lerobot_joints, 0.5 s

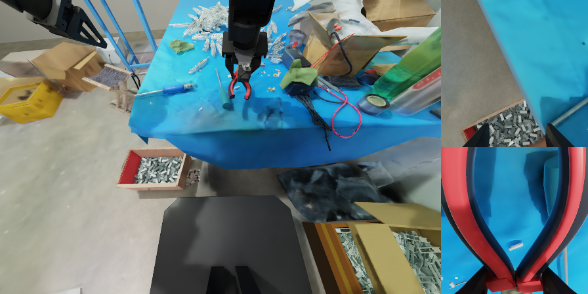R joints -109 13 104 -93 22 77 -26, 584 -37 89, 23 -2 -97, 9 100 0, 40. L joints 92 -63 -80 86 90 -3 -70, 644 362 154, 48 -22 -85, -43 -90 0, 42. Torso joints 254. Base. Camera 219 25 306, 48 0 -88, -2 -100 -1
{"right_j1.pos": -109.0, "right_j2.pos": 12.6, "right_j3.pos": 104.1, "right_j4.pos": -92.7, "right_j5.pos": 21.9, "right_j6.pos": 76.8, "right_j7.pos": -25.8, "right_grip.pos": 40, "left_j1.pos": 91.5, "left_j2.pos": -62.9, "left_j3.pos": -79.6, "left_j4.pos": 85.7, "left_j5.pos": 90.2, "left_j6.pos": -2.5, "left_j7.pos": -70.0, "left_grip.pos": 42, "t1.pos": 254.5, "forward.pos": 0.0, "left.pos": 0.0, "turn_left.pos": 0.0}

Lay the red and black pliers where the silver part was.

{"right_j1.pos": -109.3, "right_j2.pos": 0.4, "right_j3.pos": 104.0, "right_j4.pos": -80.7, "right_j5.pos": 10.8, "right_j6.pos": 79.2, "right_j7.pos": -19.0, "right_grip.pos": 0, "left_j1.pos": 91.5, "left_j2.pos": -62.9, "left_j3.pos": -79.6, "left_j4.pos": 85.7, "left_j5.pos": 90.2, "left_j6.pos": -2.5, "left_j7.pos": -70.0, "left_grip.pos": 42, "t1.pos": 254.5, "forward.pos": 0.0, "left.pos": 0.0, "turn_left.pos": 0.0}
